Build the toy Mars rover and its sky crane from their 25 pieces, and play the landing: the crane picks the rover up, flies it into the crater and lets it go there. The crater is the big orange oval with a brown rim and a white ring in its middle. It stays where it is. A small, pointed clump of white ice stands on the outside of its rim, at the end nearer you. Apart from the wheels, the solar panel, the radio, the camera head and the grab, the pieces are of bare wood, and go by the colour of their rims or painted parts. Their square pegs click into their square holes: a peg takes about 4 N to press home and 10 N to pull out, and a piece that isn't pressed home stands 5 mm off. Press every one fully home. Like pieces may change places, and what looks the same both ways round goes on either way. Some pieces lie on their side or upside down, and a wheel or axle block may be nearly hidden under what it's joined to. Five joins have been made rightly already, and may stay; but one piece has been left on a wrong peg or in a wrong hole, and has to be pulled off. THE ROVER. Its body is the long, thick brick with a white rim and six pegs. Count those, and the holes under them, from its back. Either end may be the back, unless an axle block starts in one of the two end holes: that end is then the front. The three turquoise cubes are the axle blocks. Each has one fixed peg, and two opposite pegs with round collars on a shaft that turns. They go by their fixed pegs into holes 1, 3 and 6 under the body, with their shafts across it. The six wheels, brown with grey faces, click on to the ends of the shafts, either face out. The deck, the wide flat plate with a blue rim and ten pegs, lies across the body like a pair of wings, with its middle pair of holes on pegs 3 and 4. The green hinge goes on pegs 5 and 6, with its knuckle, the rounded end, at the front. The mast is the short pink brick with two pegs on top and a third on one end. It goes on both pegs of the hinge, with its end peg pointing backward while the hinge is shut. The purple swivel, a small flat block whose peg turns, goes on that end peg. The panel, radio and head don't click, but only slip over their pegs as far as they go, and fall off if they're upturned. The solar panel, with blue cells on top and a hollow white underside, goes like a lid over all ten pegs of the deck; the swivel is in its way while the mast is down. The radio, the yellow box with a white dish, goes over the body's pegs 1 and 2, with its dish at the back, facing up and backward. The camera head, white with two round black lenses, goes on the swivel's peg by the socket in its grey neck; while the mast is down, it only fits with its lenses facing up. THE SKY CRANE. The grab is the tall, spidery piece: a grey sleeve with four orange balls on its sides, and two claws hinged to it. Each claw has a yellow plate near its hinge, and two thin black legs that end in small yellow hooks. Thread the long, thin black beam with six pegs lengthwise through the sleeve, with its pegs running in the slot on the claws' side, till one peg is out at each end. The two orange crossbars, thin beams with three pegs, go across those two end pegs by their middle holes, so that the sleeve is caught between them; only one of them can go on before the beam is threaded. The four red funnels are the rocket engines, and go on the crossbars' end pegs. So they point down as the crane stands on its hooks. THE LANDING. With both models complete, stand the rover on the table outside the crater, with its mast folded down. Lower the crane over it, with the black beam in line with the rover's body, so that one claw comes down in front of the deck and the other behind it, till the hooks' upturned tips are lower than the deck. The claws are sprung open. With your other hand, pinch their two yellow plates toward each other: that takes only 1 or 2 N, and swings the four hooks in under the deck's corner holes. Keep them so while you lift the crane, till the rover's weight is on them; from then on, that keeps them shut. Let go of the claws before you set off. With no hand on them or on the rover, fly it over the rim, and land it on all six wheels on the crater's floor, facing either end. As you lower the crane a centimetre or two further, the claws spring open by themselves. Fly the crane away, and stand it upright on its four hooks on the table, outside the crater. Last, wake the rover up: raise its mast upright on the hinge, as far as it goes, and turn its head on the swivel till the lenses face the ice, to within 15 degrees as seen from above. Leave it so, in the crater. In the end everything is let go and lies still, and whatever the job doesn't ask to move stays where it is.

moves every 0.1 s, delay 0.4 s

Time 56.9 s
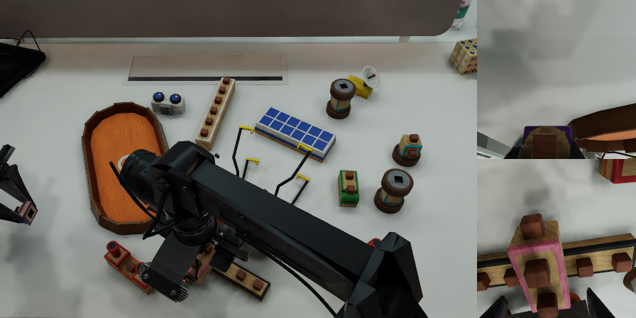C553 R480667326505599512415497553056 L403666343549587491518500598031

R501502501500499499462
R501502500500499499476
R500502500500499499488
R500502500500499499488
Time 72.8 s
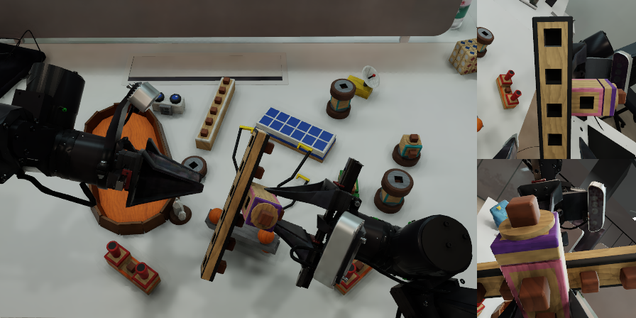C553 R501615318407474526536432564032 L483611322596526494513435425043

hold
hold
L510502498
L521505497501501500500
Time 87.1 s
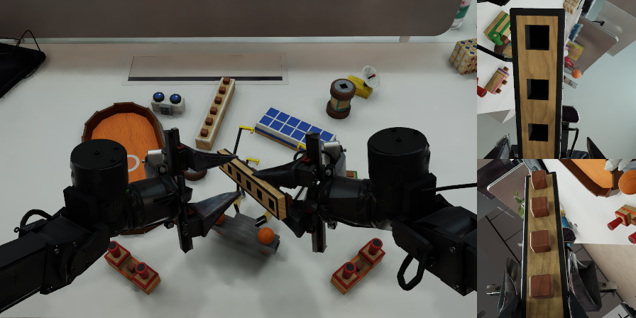C553 R500626331412531535514588455031 L492628336583526549494416554051

R501504481543468476490 L461533486534509531500
R501505481542467479490 L458530485538511535500
R500509480541465480490 L457527484538512537500
R500518481535468484490 L456525484537513539500
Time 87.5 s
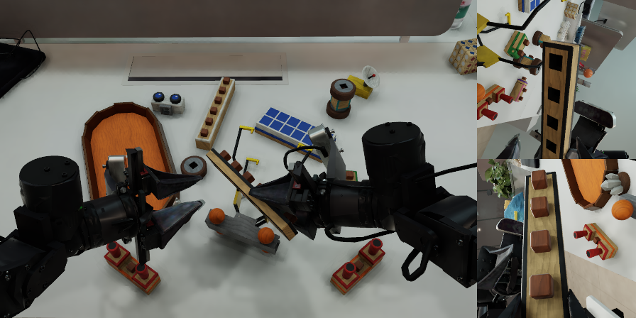C553 R500628326413541527544589507031 L479631331581529552510408537039

R500524483530470487490 L456525483536513540500
R500538486524474490490 L456532483533514540500
R500549487521477492490 L457539483531513540500
R500560487521477494490 L463544485525512536500
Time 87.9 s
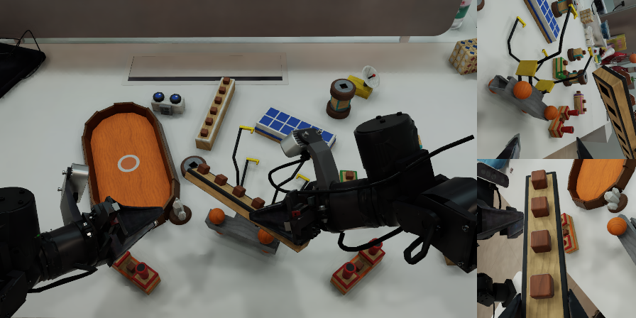C553 R501629321416551518549558565031 L463640326572537559551414491039

R499564488523475495490 L469543488521511531500
R498561489522476496490 L476536491516509525500
R498554489520478498490 L481530493513508520500
R497543493513485500490 L487521495510506514500
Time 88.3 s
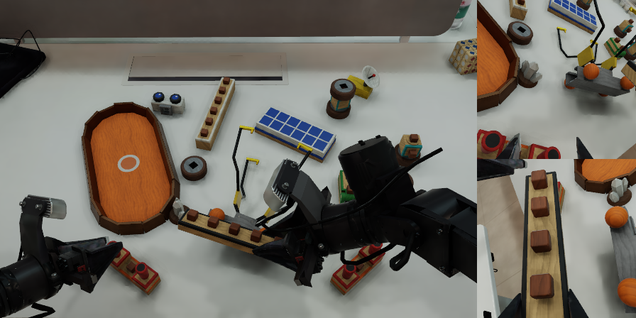C553 R501645317419558509531528591031 L446651321560544566579458456039

R497536494507490501490 L491516495507505510500
R498524495503495502490 L497508497504503505500
R498517495501497502490 L500504497501502502500
R498508495499498502490 L502502497
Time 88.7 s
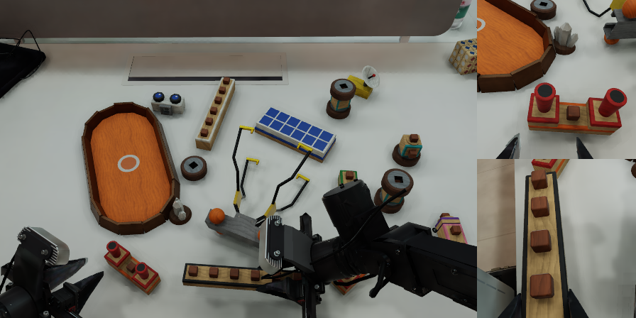C553 R502668314422562503507504600031 L436663318552549570583492444039

R498503495499498502490 L502503497
R500502494 L501504497
R500501493498498501490 L501504497
R500501493497498501518 L502503497
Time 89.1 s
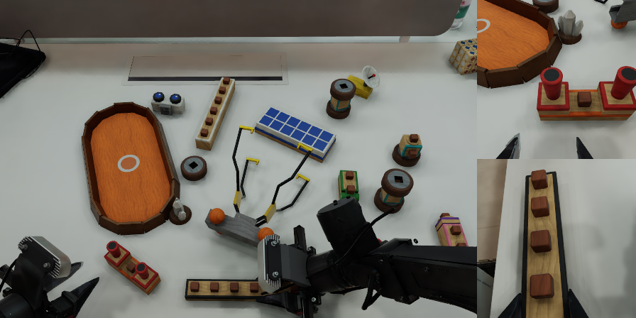C553 R501677314421561503502498600031 L434665318550548572582502442039

R500501493497498501518 L502502498
R500502494497499500513
R501502496
R501502498
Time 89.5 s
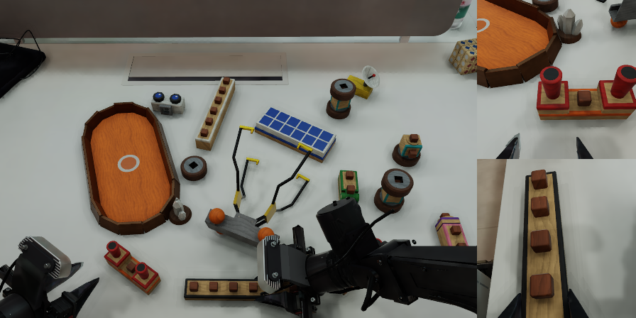C553 R501677314421561503502497600033 L434666317550549571581501442039

hold
hold
hold
hold
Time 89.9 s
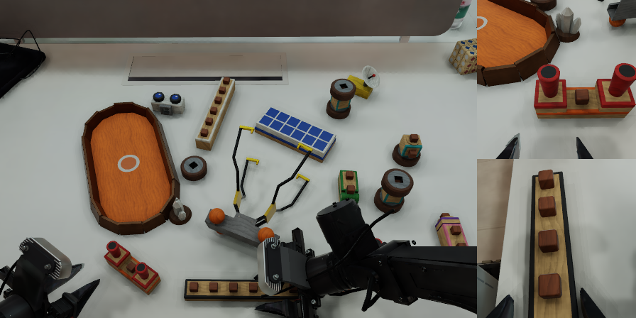C553 R501677313420561501500499600048 L435666317551549571581500442039

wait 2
R507490501 L506505507
R514479501 L512511514
R521470500497505498540 L512511521
R525469498493509496540 L510508525503498501500
R524476493484518491526 L507505521503498501500
R523483491478525487507 L504502518503498501500
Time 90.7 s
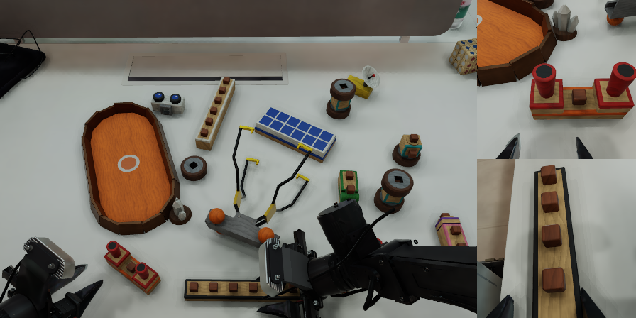C553 R504675312421561500501501600048 L437669318552550569580498440039

R520485493473533483500 L501499512503498501500
R519485496470539481500 L499498507503498501500
R511484506472543480500 L498497505502499501480
R505484513474546480500 L498498503501499501480
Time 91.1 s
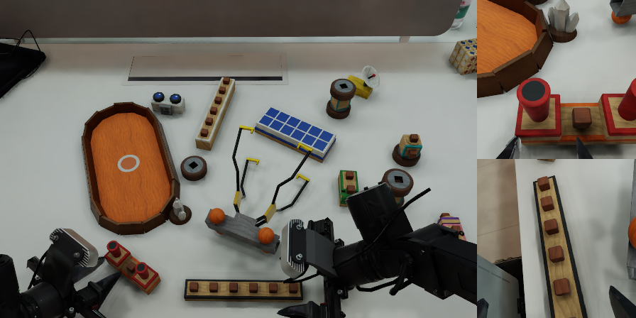C553 R511665311425566504515512598087 L441673324552551569580498440039

R498483521479548481500 L498498502501499500488
R497483524482550480500 L498499502
R492482532488551481500 L499499502
R488481537492551482500 L499499502
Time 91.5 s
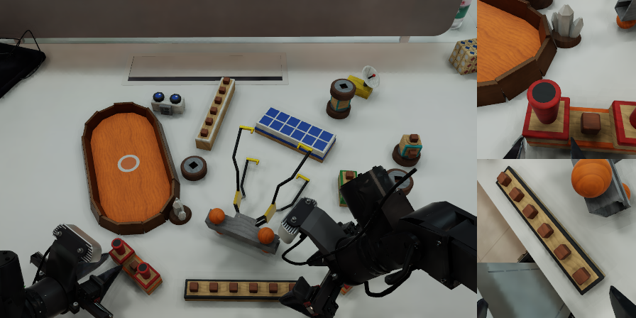C553 R515658312446584508561532573087 L441673325552550570580499441026

R484483541498546485500
R483485542501542487500
R486487537503535490500
R489489532504529491500
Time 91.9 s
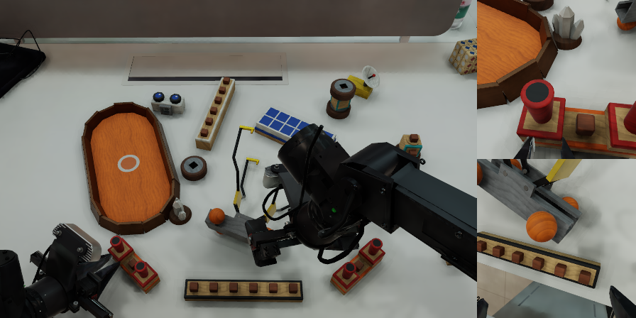C553 R508650324477596515597521513087 L441672326552549570581500441020

R495491522504521493500
R498494516504515494500
R503495508503509495500
R505496504503504496500
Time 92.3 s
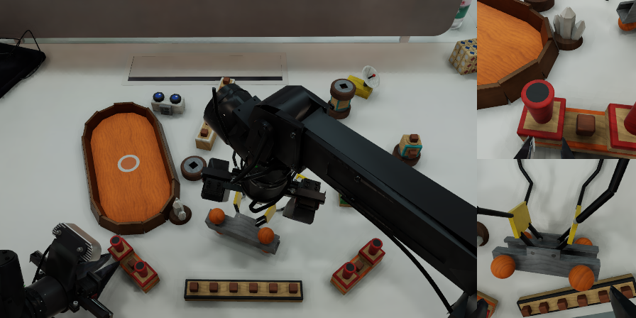C553 R500646337495598521596511474087 L441672326551549570581500441020

R506497502502502497500
R504497503503501498500
R504496503503501498500
R504496504503501498500
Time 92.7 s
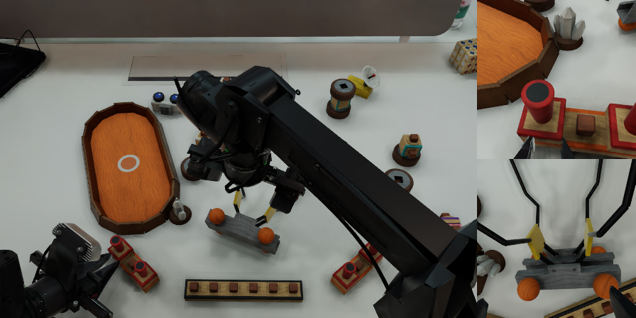C553 R497645342503597523591507459087 L441672326551549570581500441020

R503495503503501498500
R502497501
hold
hold
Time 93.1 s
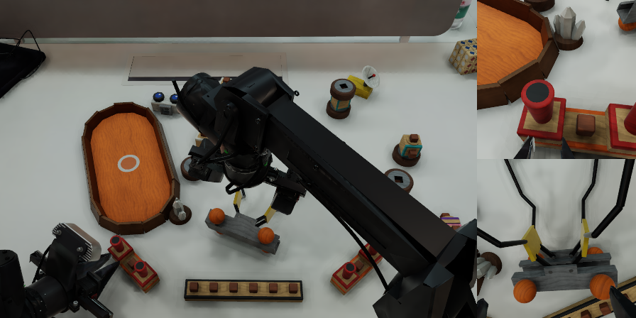C553 R498645342504597524591507459087 L441672326551549570581500441020

hold
hold
R501510503499499500500
R502521505498499499500
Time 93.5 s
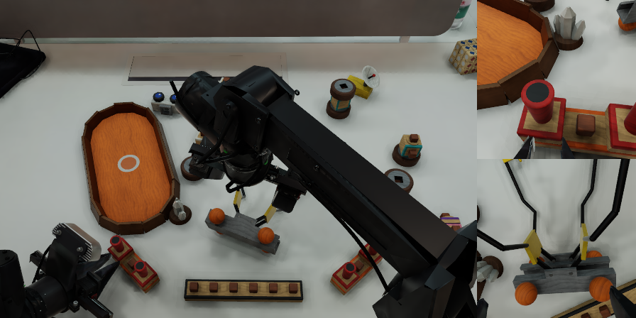C553 R498644343505596526591506458087 L441672326551549570581500441020

R502532508497499499500
R502536510497499499500
R500534509497499500500
R499531507497499500500
R499522505
R499517503499499500500
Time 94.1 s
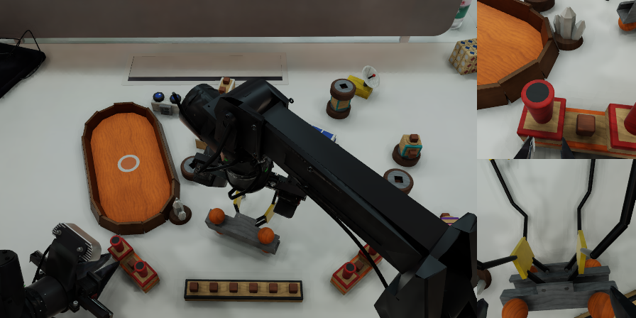C553 R499652344508597523591503458087 L441672326551549570581500441020

R499510502
R499506501
R499504501499499500460
R499503500499499500460
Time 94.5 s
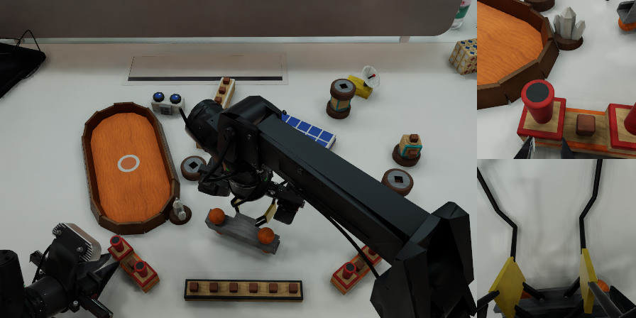C553 R500662346509597521591500458087 L441672326551549570581500441020

R500503500499499500466
R500503499499499500485
R500502499499499500487
R500502499499500500487
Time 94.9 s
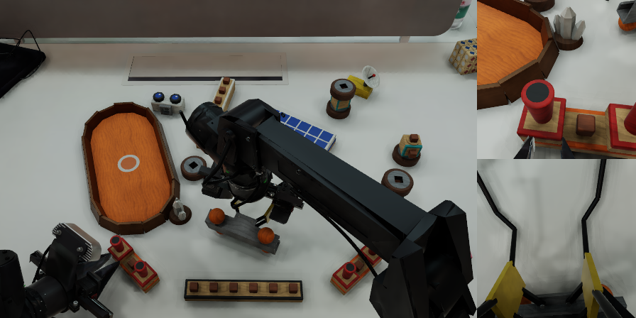C553 R500663347509597521591500458055 L441672326551549570581500441020

R500502499499500500487
R500502499
R500502499
R500502499
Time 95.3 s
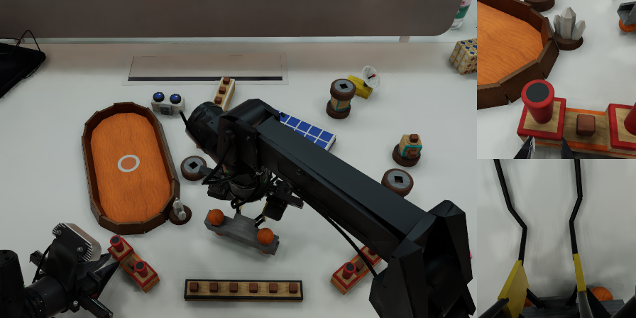C553 R500663347509597521591500459054 L441672326551549570581500441020

R500502499
R499502499
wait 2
L498500498500500500528
L497500496500500500528
L496500497500506500517
L497500500499512500500
L500499501499513500500
L502499498500511500500
L506501499500507499500
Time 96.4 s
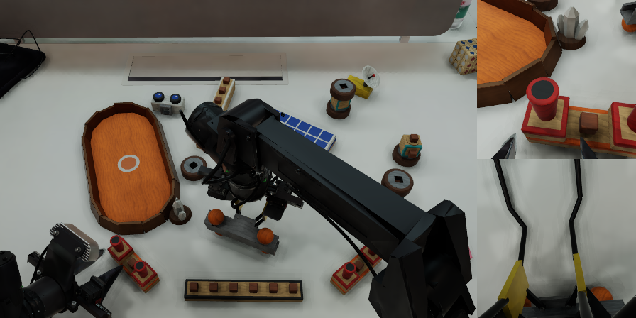C553 R500663347509597521591500459054 L439672326551549570581500441047

L510501502500504499500
L510500504
L507499506
L503499504
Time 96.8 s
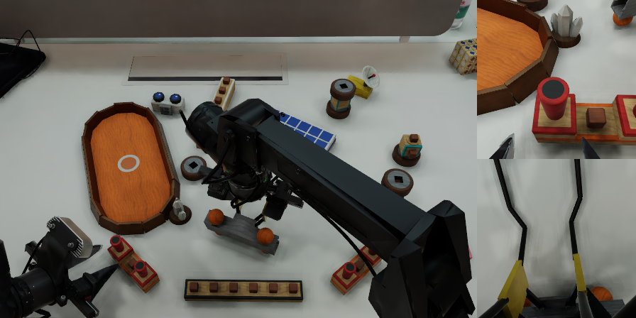C553 R500663347509597521591500459054 L439672327558550564574500433047

L502499502
L502499500500500499472
L502499500500500499472
L501499500500501500483
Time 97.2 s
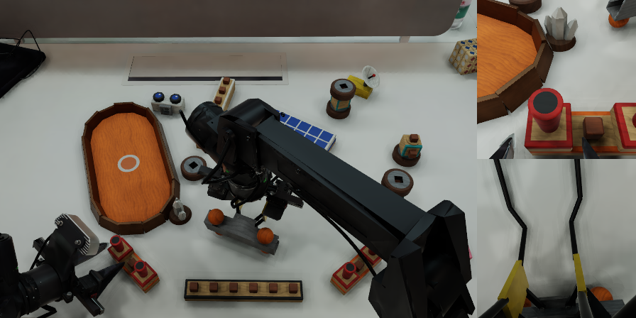C553 R500663347509597521591500459054 L441673329559550563573500431047

L501499499500501500489
L501500499500501500489
L501500499500501499489
hold
